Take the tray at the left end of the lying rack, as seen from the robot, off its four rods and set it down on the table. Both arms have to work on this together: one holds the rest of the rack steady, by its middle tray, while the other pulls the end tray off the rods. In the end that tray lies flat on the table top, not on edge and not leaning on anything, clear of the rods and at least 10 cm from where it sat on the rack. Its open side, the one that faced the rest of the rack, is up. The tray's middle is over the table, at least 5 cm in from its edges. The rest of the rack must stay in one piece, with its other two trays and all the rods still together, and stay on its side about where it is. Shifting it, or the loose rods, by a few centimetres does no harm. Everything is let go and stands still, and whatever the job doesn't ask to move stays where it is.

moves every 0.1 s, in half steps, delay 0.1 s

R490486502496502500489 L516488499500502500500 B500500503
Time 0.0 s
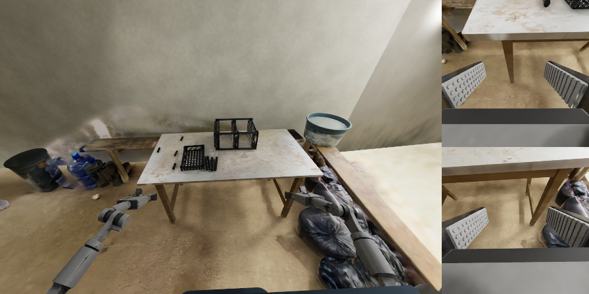C536 R603690391496568573600503503080e611634257 L391686386499566575600498502082e392634250 E500536

R482476501492504500490 L536472504502504502500
R464454508490506502493 L560456505506508502500
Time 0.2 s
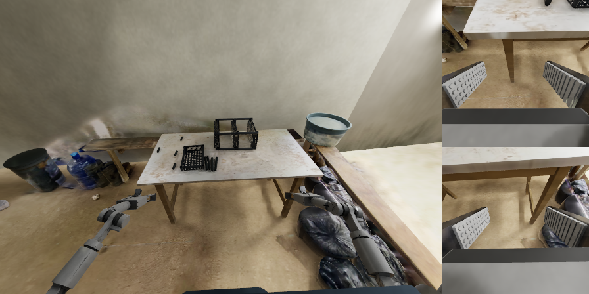C536 R601687391497569572600503502069e609635259 L393684386500566575600498502082e393634250 E500536

R454442510484508501500e469498559 L582448502506510500500e488496501
R441428517484508501500e472492579 L598444500506510500500e488496507
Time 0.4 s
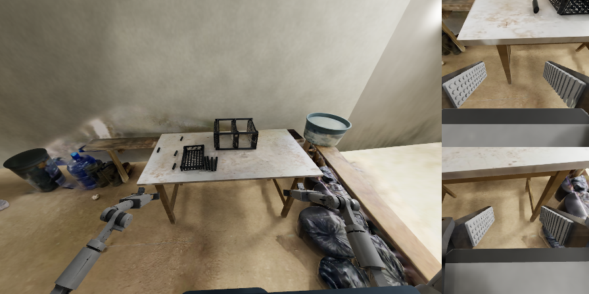C536 R596682391498574567600504498069e605635265 L403679386503564577600496499082e393634250 E500536

R435424519484508499500 L604442501506512504500
R427424519484508501500 L610444501506510500500
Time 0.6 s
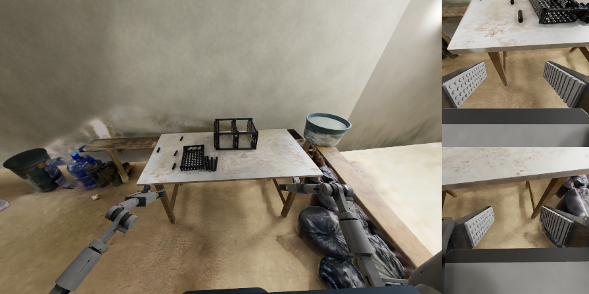C536 R591675393501578562600503495069e600633274 L411674385504563577600498496082e394634250 E500536

R421426520484508503500e461470602 L620446501506510500500e521500521
R421430520484508501500e475462607 L620452501506510500500e513498529
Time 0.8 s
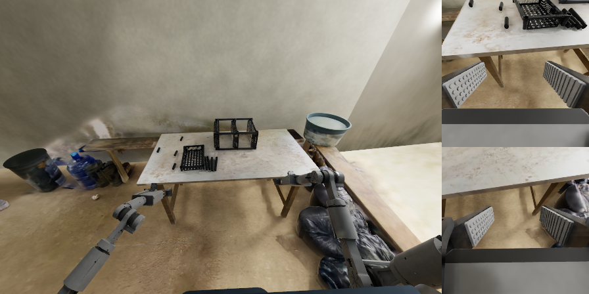C536 R581668394501583556599505491069e595630284 L424669385508562578600497493082e397634252 E500536

R425430523484506499500 L618454503508512502500
R421434520484508501500 L618456499506510502500
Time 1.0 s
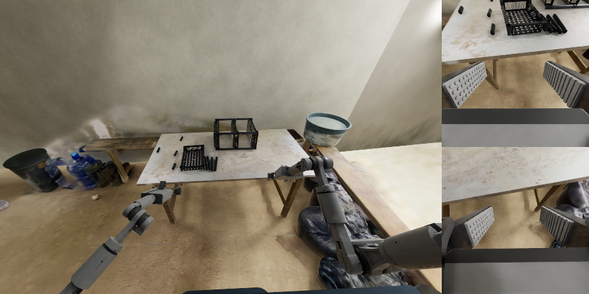C536 R572659396504587549599503488069e588625296 L438664385510560579599498488082e402634254 E500536

R417436518486508501500 L622458500506510500500e534496536
R413438518486506501500e460432590 L622460500506510500500e526492545
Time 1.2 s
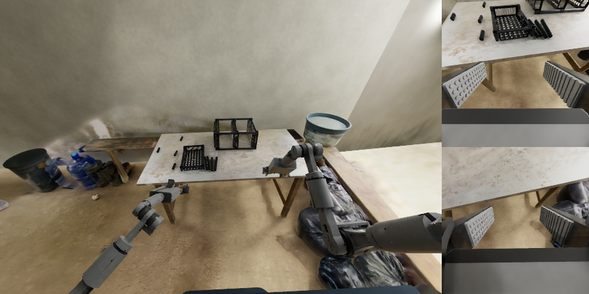C536 R562653397504590544599503485069e583619305 L451661385513559580599497485082e405634258 E500536

R413440518484508501500e468424591 L620462499506510502500
R421440520486508499500 L622464500506508500500
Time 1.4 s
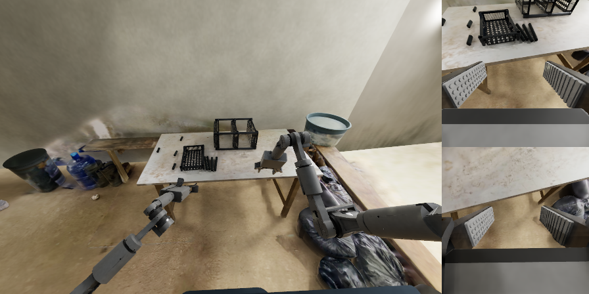C536 R554648399505592539598502482069e577611314 L463658384515558580598498483082e410633262 E500536

R415442520486506499500 L626466500506508500500e529484563
R423452515488504501500 L608470501506508502500e517480571
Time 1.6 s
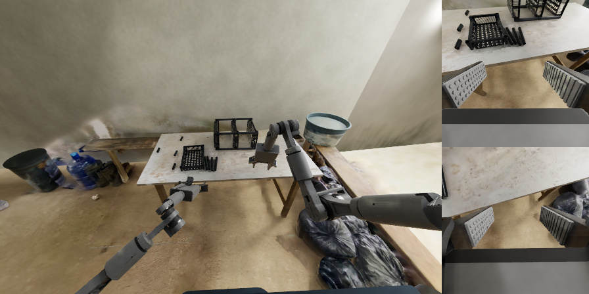C536 R545642401506594534598501480069e571602320 L476655384518557580598497480082e413631268 E500536

R433456513490504502500e470426549 L592470502506508504500
R450466510492504500500e486436543 L572476503504506502500
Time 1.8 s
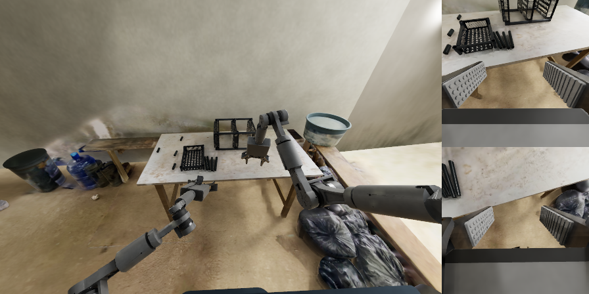C536 R539640401505595530598502478069e568597323 L482654384518557581598499479082e414630271 E500536

R467474511494504498500 L558480503e510482545
R478484505 L538484502e498484542
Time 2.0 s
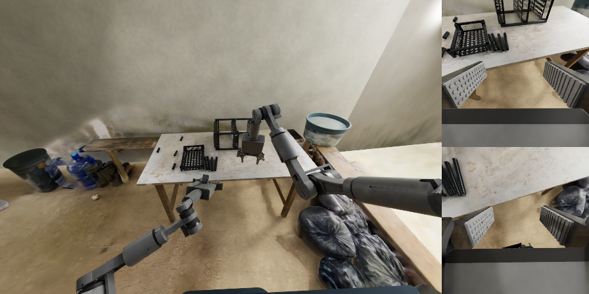C536 R535637402506596528597500478069e567592326 L488653384519557580598498478082e416628276 E500536

R484488503 L524484503506504502500
R494496502e507486512 L512490503
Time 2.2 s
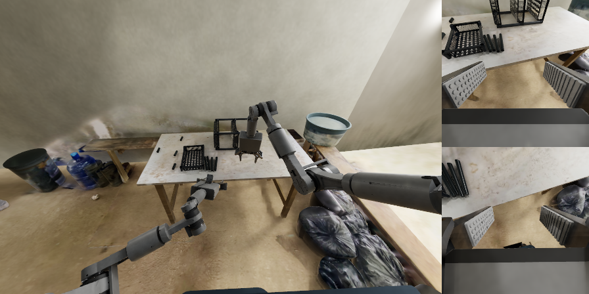C536 R533636403506596528597500477069e566589327 L491652384520556580597498477082e416627278 E500536

Re512490511 L506494502e495494512
R506498500 L504492502e497494514
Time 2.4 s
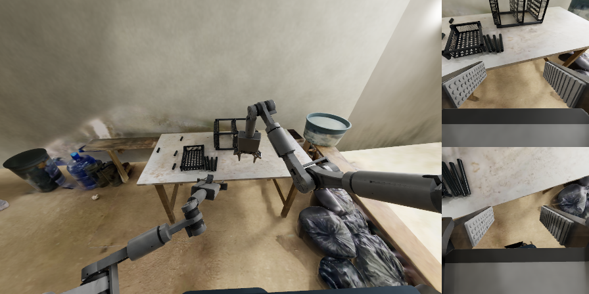C536 R533636403506596528597501477069e566589328 L491652384520556581597498477082e416627279 E500536

L502490502
L502494502
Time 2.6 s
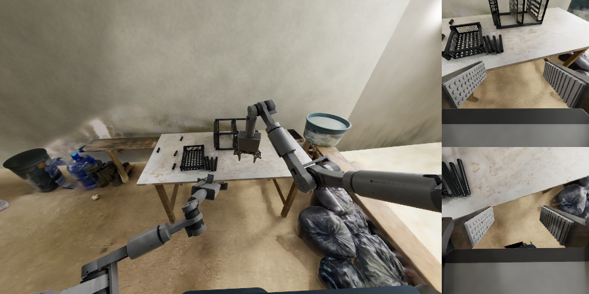C536 R533636403506596528597501477069e566589328 L491652384520555581597499477082e415627280 E500536

R504502500 L502494502
L502492502
L502492502
L504492500
L504492500
L502496502
L502496502
L502496500
L502496500
L502496502
L502496502 B505498502
L500496500 B509495504
L500496500 B513493505
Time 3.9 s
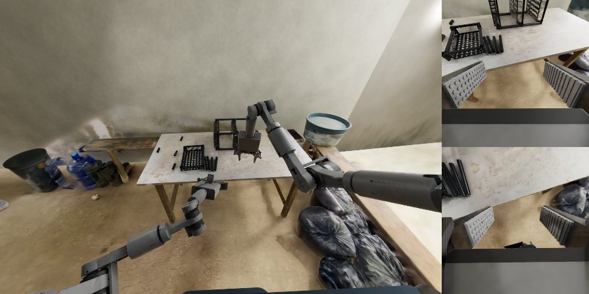C536 R533636403506596528597501477069e566589328 L491652384520555581597499477082e415627280 E500536

L502496502 B516491506
L502494502 B516491507
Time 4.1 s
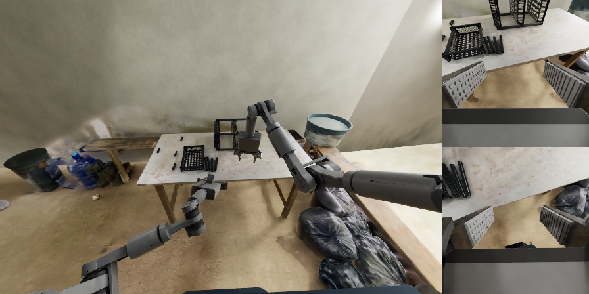C536 R533636403506596528597501477069e566589328 L491652384520555581597499477082e415627280 E500536

L502494500 B516491507
L502496500 B516491507
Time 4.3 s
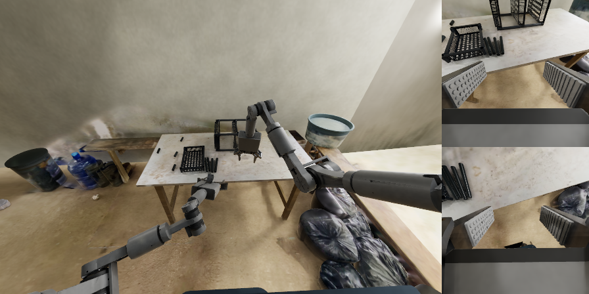C536 R533636403506596528597500477069e566589328 L491652384520555581597499477082e415627280 E500536

B516491507
B516491506
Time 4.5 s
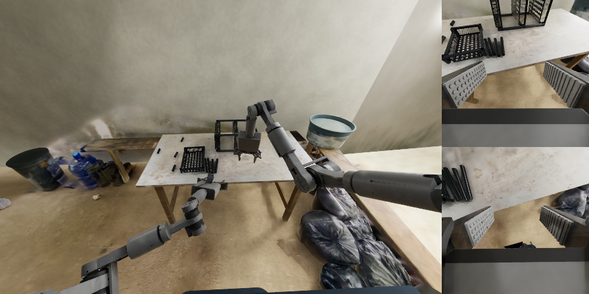C536 R533636403506596528597500477069e566589328 L491652384520555581597499477082e415627280 E500536

L502496502 B516491506
B516492506
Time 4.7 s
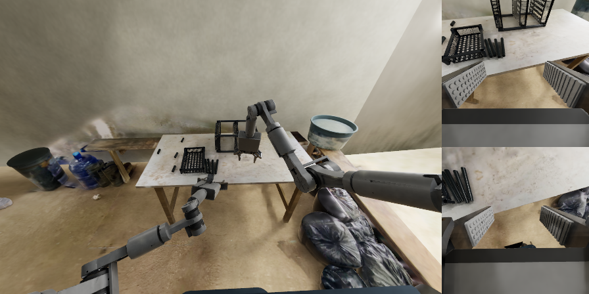C536 R533636403506596528597500477069e566589328 L491652384520555581597499477082e415627280 E500536

B516492507
B516492507
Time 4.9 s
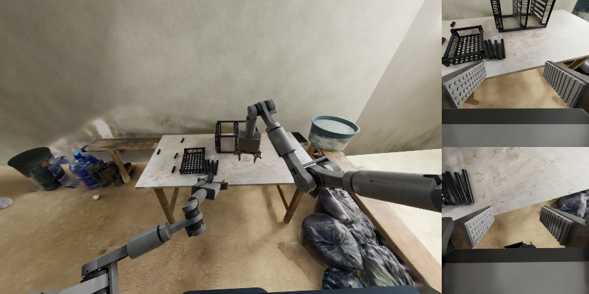C536 R533636403506596528597500477069e566589328 L491652384520555581597499477082e415627280 E500536

B516491507
B516491507
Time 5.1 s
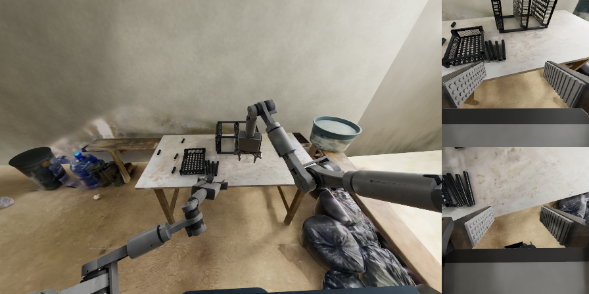C536 R533636403506596528597500477069e566589328 L491652384520555581597499477082e415627280 E500536

B516491506
B516491507
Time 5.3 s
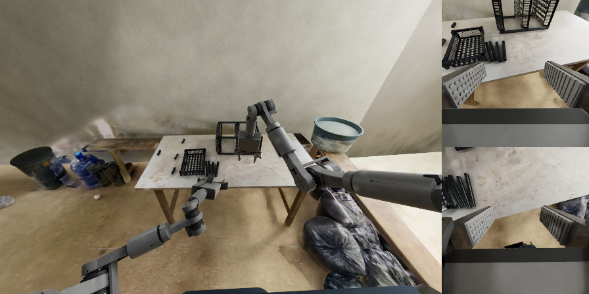C536 R533636403506596528597500477069e566589328 L491651384520555581597499477082e415627280 E500536

B516491507
B516491507
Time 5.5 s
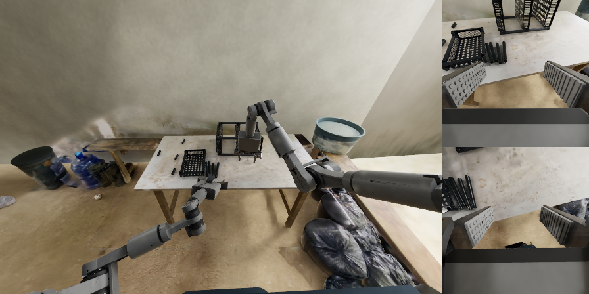C536 R533636403506596528597500477069e566589328 L491651384520555581597499477082e415627280 E500536

B516491507
B516491506
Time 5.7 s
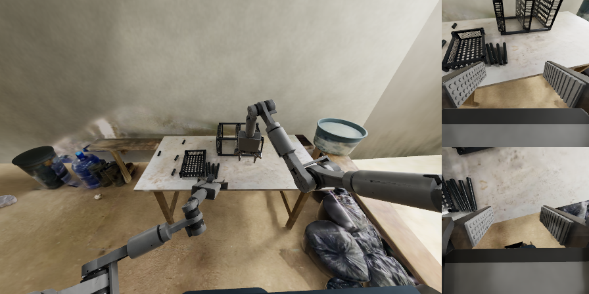C536 R533636403506596528597500477069e566589328 L491651384520555581597499477082e415627280 E500536

B516491506
B516491506
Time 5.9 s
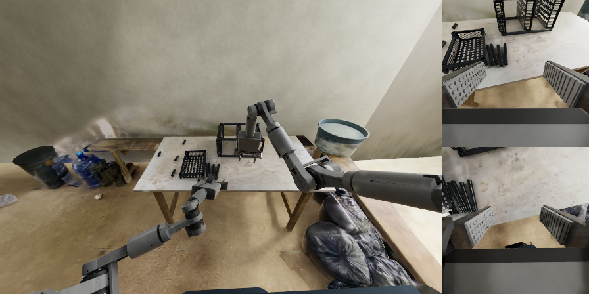C536 R533636403506596528597500477069e566589328 L491651384520555581597499477082e415627280 E500536

B516491507
B516491507
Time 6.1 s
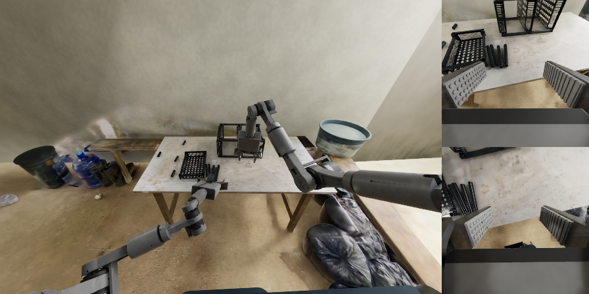C536 R533636403506596528597500477069e566589328 L491651384520555581597499477082e415627280 E500536

B516491507
B516491507
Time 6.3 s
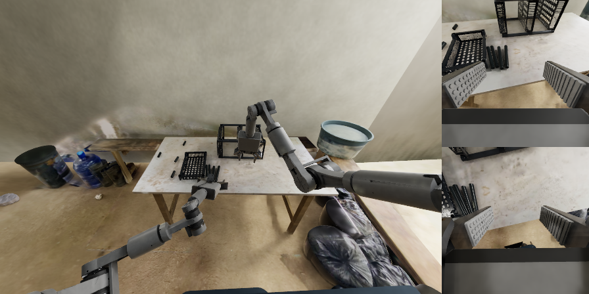C536 R533636403506596528597500477069e566589328 L491651384520555581597499477082e415627280 E500536

B516491506
B516491506
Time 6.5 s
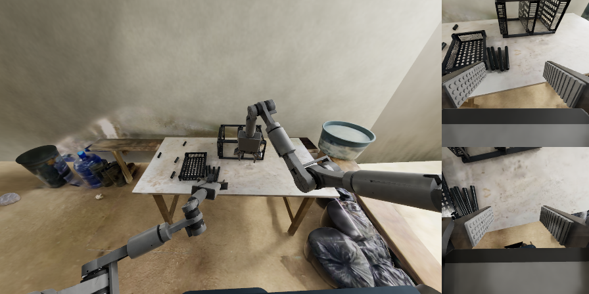C536 R533636403506596528597500477069e566589328 L491651384520555581597499477082e415627280 E500536

B516491507
B516491507
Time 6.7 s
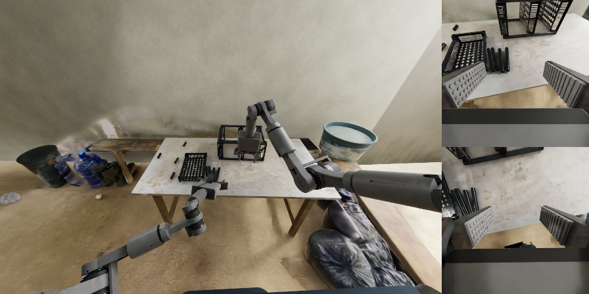C536 R533636403506596528597500477069e566589328 L491651384520555581597499477082e415627280 E500536

B516491507
B516491507
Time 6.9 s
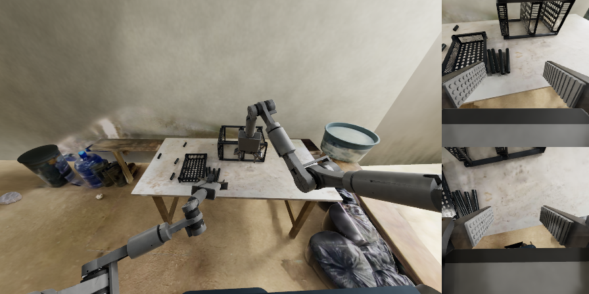C536 R533636403506596528597500477069e566589328 L491651384520555581597499477082e415627280 E500536

B516492507
B516492506
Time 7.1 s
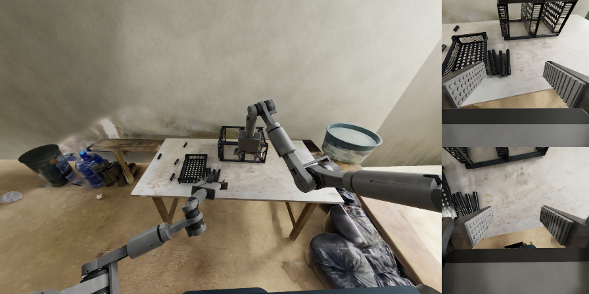C536 R533636403506596528597500477069e566589328 L491651384520555581597499477082e415627280 E500536

B516492506
B516491507
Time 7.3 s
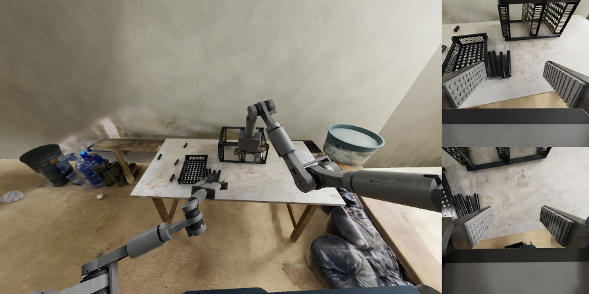C536 R533636403506596528597500477069e566589328 L491651384520555581597499477082e415627280 E500536

B516491506
B516491506
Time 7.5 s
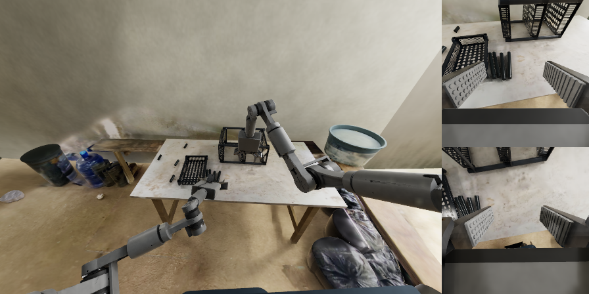C536 R533636403506596528597500477069e566589328 L491651384520555581597499477082e415627280 E500536

B516491507
B516491507
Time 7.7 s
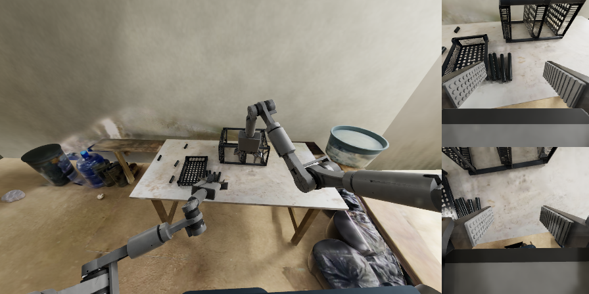C536 R533636403506596528597500477069e566589328 L491651384520555581597499477082e415627280 E500536

B516491507
B516491507
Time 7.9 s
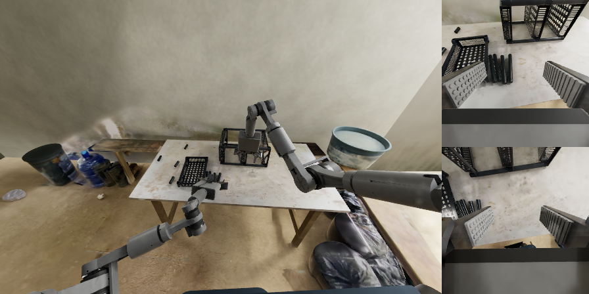C536 R533636403506596528597500477069e566589328 L491651384520555581597499477082e415627280 E500536

B516491507
B516491506
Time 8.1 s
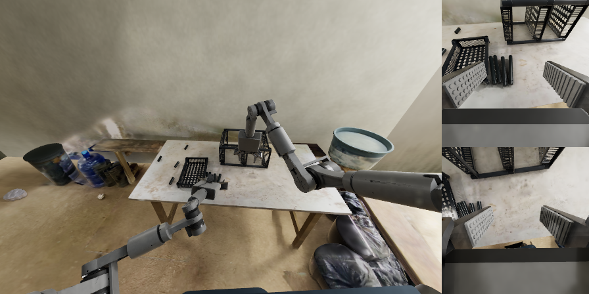C536 R533636403506596528597500477069e566589328 L491651384520555581597499477082e415627280 E500536

B516491506
B515491507
